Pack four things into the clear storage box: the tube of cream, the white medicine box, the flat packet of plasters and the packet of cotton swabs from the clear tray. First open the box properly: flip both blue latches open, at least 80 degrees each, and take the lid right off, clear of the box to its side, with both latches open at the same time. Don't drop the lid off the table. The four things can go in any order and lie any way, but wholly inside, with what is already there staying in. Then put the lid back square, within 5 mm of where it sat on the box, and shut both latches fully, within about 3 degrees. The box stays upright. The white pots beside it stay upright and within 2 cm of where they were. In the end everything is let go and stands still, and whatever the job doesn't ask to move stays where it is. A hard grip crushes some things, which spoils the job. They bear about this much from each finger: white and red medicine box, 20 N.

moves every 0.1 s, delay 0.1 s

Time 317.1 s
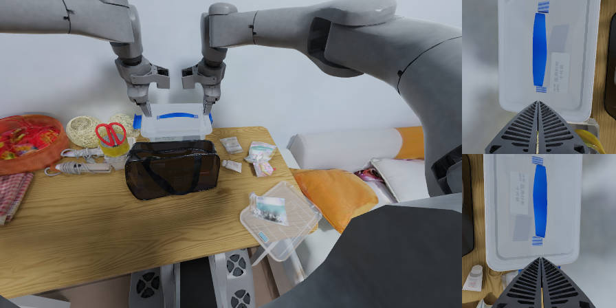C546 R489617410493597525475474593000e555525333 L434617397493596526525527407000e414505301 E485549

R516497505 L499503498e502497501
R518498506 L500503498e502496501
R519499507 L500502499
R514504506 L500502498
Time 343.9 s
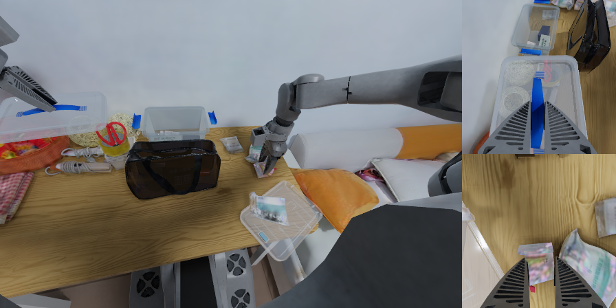C547 R554649370500600500477500597049e606530312 L380592363534592520541505409023e392486276 E485549

R500499500500500500495
R500499500500500500495
R500500500500500500495
hold
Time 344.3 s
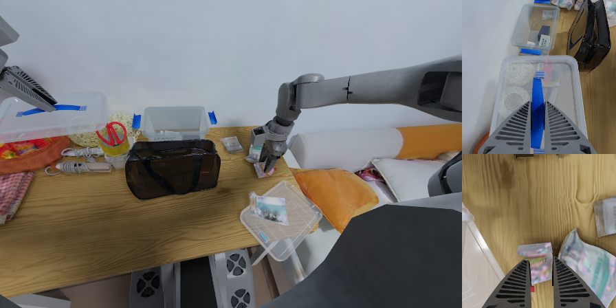C547 R554649370500600500478500598041e606530312 L380592363534592520541505409023e392486276 E485549

hold
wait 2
R500497500
R500495500
R500493502
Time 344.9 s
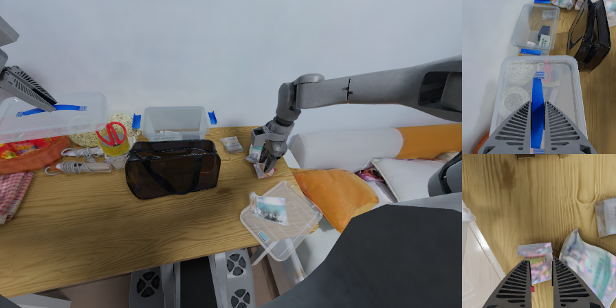C547 R554648369500600499478501598041e606530312 L380592363534592520541505409023e392486276 E485549

R500493503
R500493503
R500492503
R500492503
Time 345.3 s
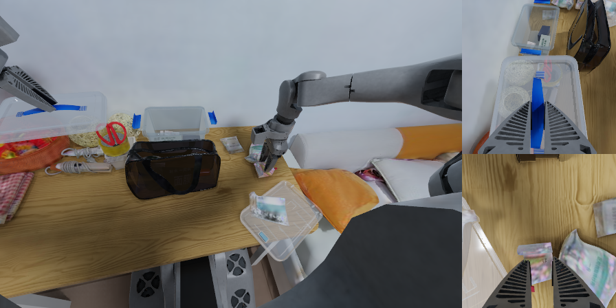C547 R554646369500600499478501598041e606529312 L380592363534592520541505409023e392486276 E485549

R501493503
R501495503
R501497503
R501498503
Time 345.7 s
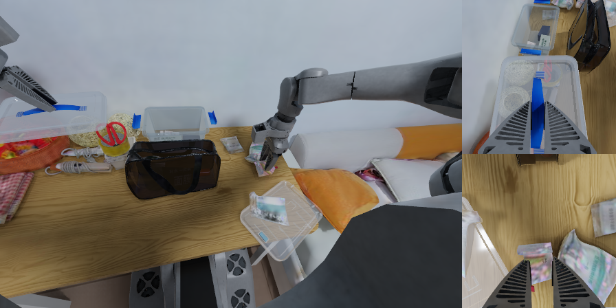C547 R554644369500600499478501598041e606528312 L380592363534592520541505409023e392486276 E485549

R501498503
R501498503
R501499502
hold
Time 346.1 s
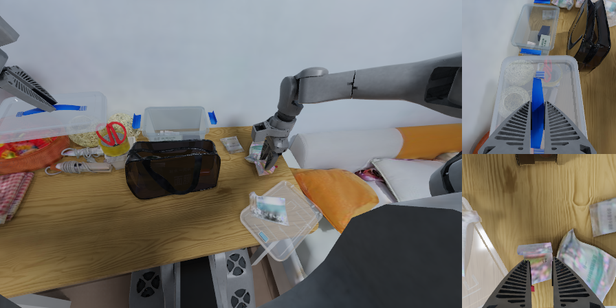C547 R554644370500600500478500598041e606528312 L380592363534592520541505409023e392486276 E485549

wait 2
R497480509502500501500
R493460519503500502500
R481455528505500503500
R471459530506500504500
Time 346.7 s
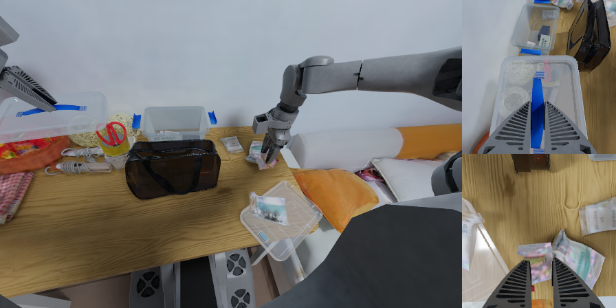C547 R551632376498600504478496597041e606524313 L380592363534592520541505409023e392486276 E485549

R463465527505500504500
R460469527505500504500
R464476523504499503500
R469480519503499502500
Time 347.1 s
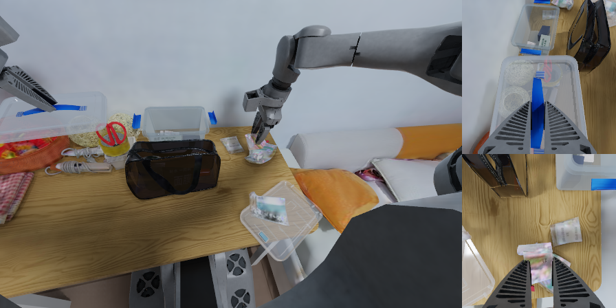C547 R537620386493599511478488597041e600520318 L380592363534592520541505409023e392486276 E485549

R470481517503500502500
R470481517503500503500
R470482518503500503500
R469483518503500502500
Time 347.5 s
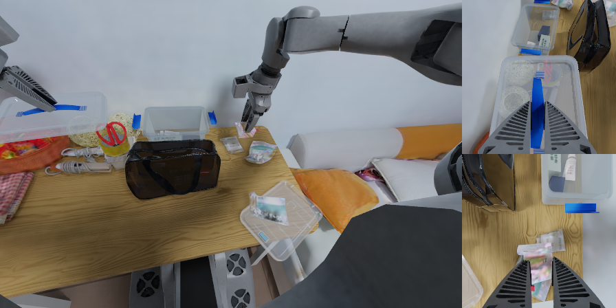C547 R526612393490598515478483596041e593518323 L381592363534592520541505409023e392486276 E485549

R467485516503500502500
R466487515502500503500
R466490514502500503500
R464494511502499502500
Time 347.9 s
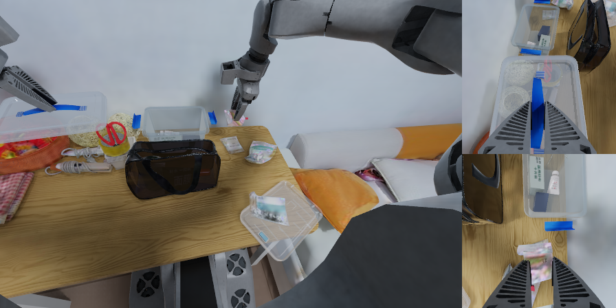C547 R516606400488597519478479595041e585517327 L381592363534592520541505409023e392486276 E485549

R462497509502499502500
R462498509
R462501507501500502500
R460503505
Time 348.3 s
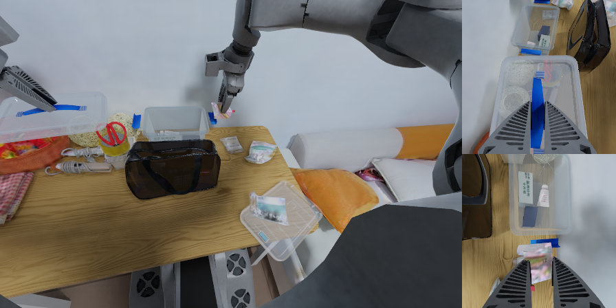C547 R500604406485596523478475594041e573518331 L381592363534592520541505409023e392486276 E485549

R461504505501500502500
R460504505
R461505504501500502500
R459505504
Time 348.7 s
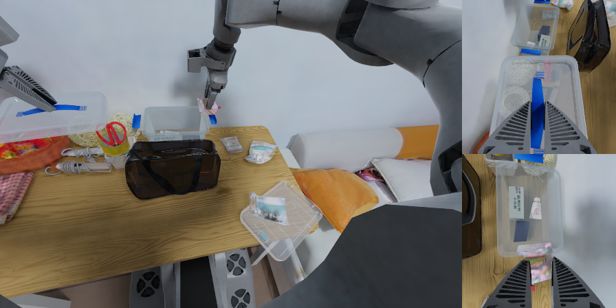C547 R485604409484595525479472594041e561520333 L381592363534592520541505409023e392486276 E485549

R475505501
R474508500500499502500
R467510504501499502500
R463512505502498502500
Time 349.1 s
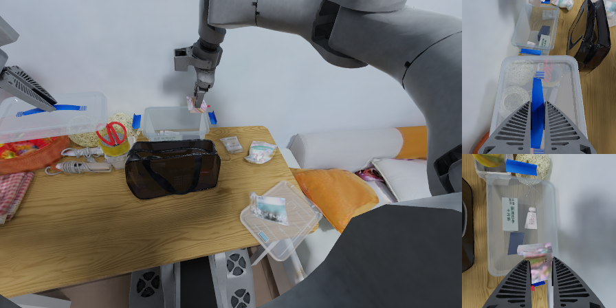C547 R475606412483595526480471594041e551523333 L381592363534592520541505409023e392486276 E485549

R473523502
R484535500
R490532499
R493532498
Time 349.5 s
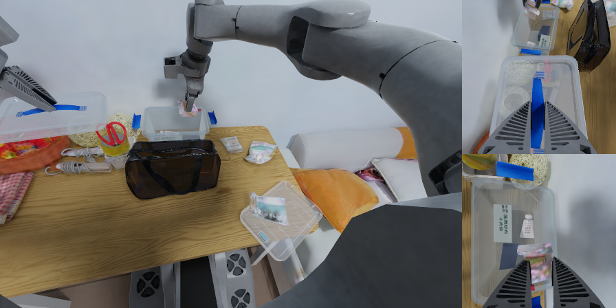C547 R468615413481594527480469593041e543529331 L381592363534592520541505409023e392486276 E485549

R496537499
R498534498
R498535497
R497538499e486527489
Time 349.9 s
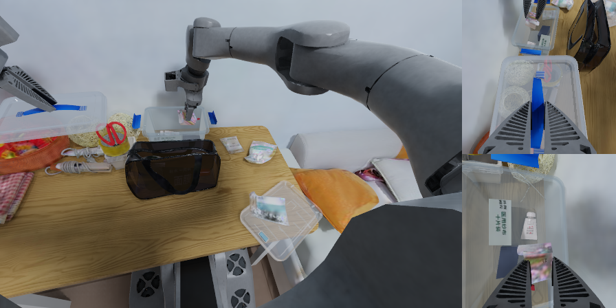C547 R468627414481594528480469593041e540536329 L381592363534592520541505409023e392486276 E485549

R497533497e487523489
R497533493
R497532496
R497528496
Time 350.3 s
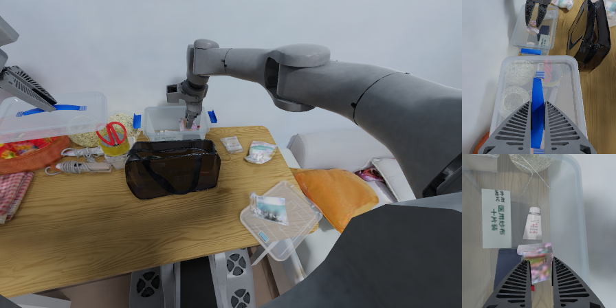C547 R468639415481594528480469593041e535544325 L381592363534592520541505409023e392486276 E485549

R497522496
R497513497499500500509
R497507497499500500509
R496504496500499500506
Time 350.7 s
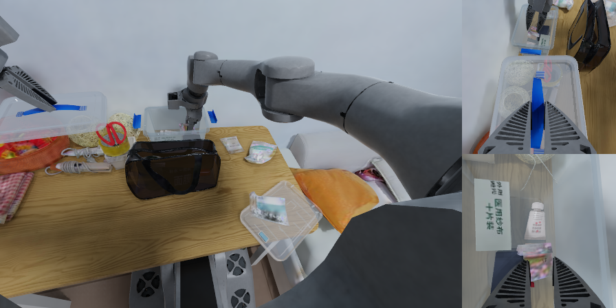C547 R468643415482594527480469593046e532547323 L381592363534592520541505409023e392486276 E485549

R497503496e504502501
R500503498
R500504498
R500493499
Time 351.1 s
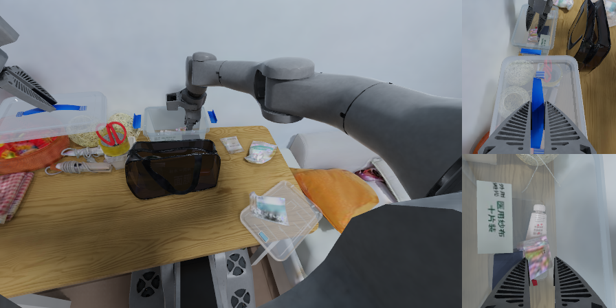C547 R468644414482594527480469593049e533546323 L381592363534592520541505409023e392486276 E485549

R498482498
R500462500
R501448499
R504440498
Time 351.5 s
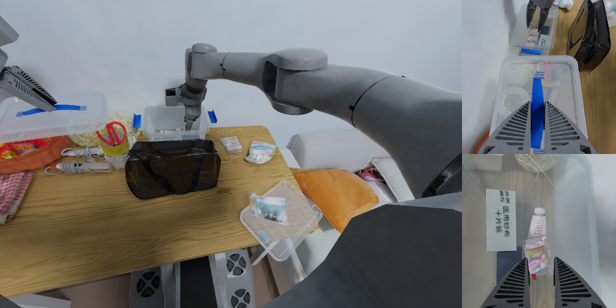C547 R467636412482595527478470593049e537542326 L381592363534592520541505409023e392486276 E485549

R507439497
R508439497
R508439496
R505461498
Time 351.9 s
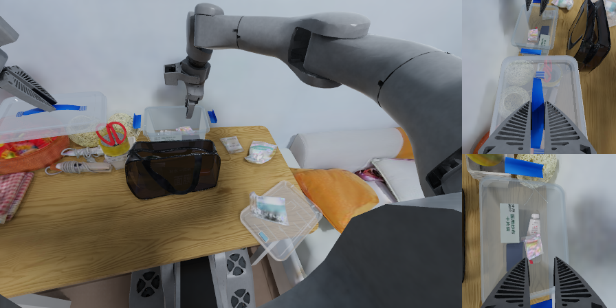C547 R471611409482595526479470593049e547530332 L381592363534592520541505409023e392486276 E485549

R501483502e505497501
R499495500e501503500
hold
hold
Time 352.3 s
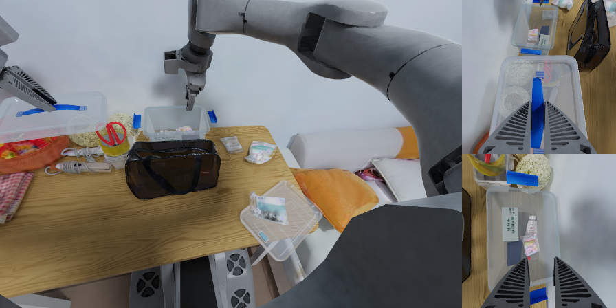C547 R471607409481594527479469593049e549527332 L381592363534592520541505409023e392486276 E485549

hold
hold
hold
hold
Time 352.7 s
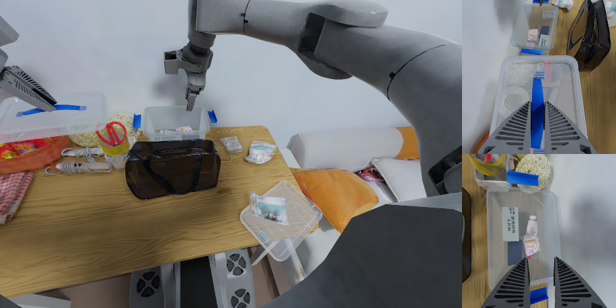C547 R471607409481594527479469593049e549527332 L381592363534592520541505409023e392486276 E485549

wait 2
R515501498498507501536
R530501495497513502536
R527502496497511502520
R528502496497511501500
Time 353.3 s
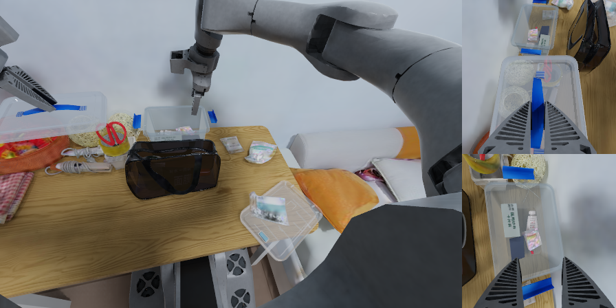C547 R477607408483595527489471595082e554527333 L381592363534592520541505409023e392486276 E485549

R532502494496514502500
R526502495497512501500
R528503496497512501500
R531502494496514502500
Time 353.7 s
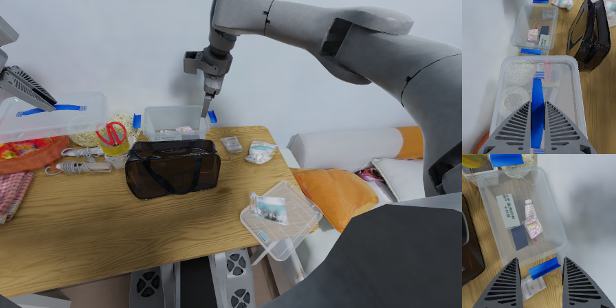C547 R489607406486596526508475597084e561529332 L381592363534592520541505409023e392486276 E485549

R528503495497511501500
R528504494497512501500
R532504493496515502500
R526505495497511501500
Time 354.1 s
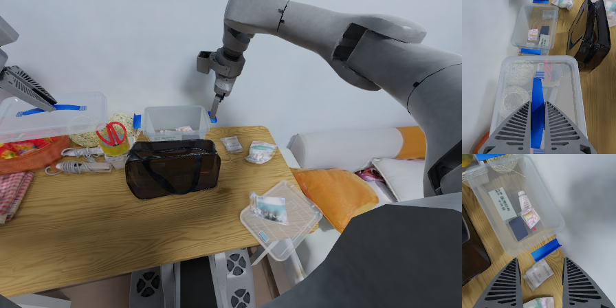C547 R500607405488596524525479595084e566530332 L381592363534592520541505409023e392486276 E485549

R525509495497512501500
R529510497496516502500
R532505506498520503500
R528506508499520503500e512491499
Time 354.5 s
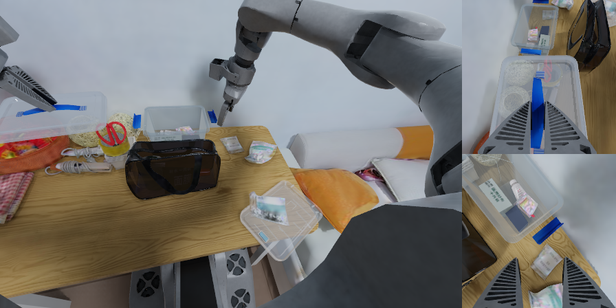C547 R511613401489597520546487588084e571528331 L381592363534592520541505409023e392486276 E485549

R522512507499519503500
R516514508500519504500
R514523503498519504500
R515528501497518503500
